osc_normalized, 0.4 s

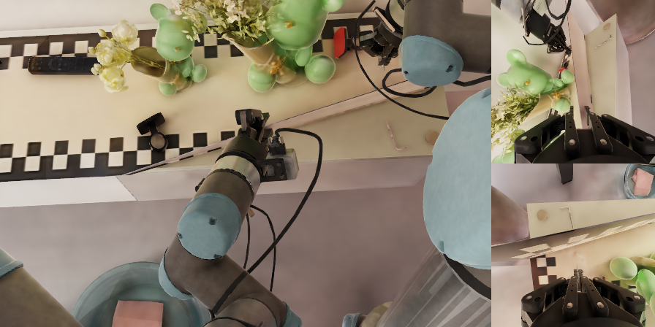R 536 -453 59, 10 -3 -99, 38 93 1, 5. L 491 -184 73, 59 -51 -63, -70 6 -71, 26. Camera 174 -36 890, 30 -11 -95, -38 -92 -2

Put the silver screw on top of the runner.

[0.002, 0.000, -0.005, 0.002, -0.001, -0.004, 0.99, 0.000, 0.000, 0.000, 0.000, 0.000, 0.000, 0.41]
